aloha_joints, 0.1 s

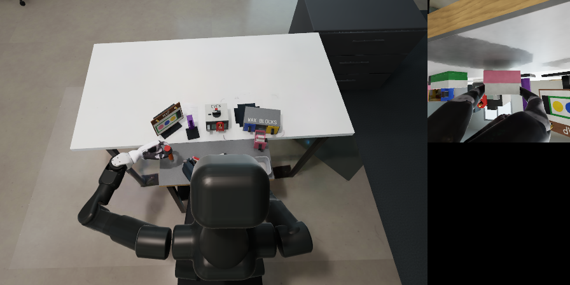R joints -42 3 77 1 -120 5 57, 398 120 33, 82 -26 -51, 33 94 5, 40, tips 0 89 169, 0 147 180, -12 94 122, -29 102 125, -46 106 121. L joints -28 57 -32 9 -56 -4 -42, 383 221 181, -43 -90 -2, 90 -43 2, 22, tips -2 108 157, -2 156 162, 11 110 106, 31 106 108, 49 108 108. Camera -92 20 1174, 46 0 -89, -2 -100 -1
[-0.483, 0.999, -0.554, 0.149, -0.979, -0.067, -0.732, 0.24, -0.002, 0.108, 0.157, -0.002, 0.156, 0.162, 0.011, 0.110, 0.106, 0.031, 0.106, 0.108, 0.049, 0.108, 0.108, -0.726, 0.060, 1.344, 0.010, -2.100, 0.083, 1.002, 0.43, 0.000, 0.089, 0.169, 0.000, 0.147, 0.180, -0.012, 0.094, 0.122, -0.029, 0.102, 0.125, -0.046, 0.106, 0.121]

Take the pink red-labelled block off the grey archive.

[-0.483, 0.996, -0.557, 0.144, -0.977, -0.064, -0.729, 0.00, -0.002, 0.108, 0.157, -0.002, 0.156, 0.162, 0.011, 0.110, 0.106, 0.031, 0.106, 0.108, 0.049, 0.108, 0.108, -0.706, 0.069, 1.345, 0.027, -2.106, 0.076, 1.000, 0.00, 0.000, 0.089, 0.169, 0.000, 0.147, 0.180, -0.012, 0.094, 0.122, -0.029, 0.102, 0.125, -0.045, 0.106, 0.121]
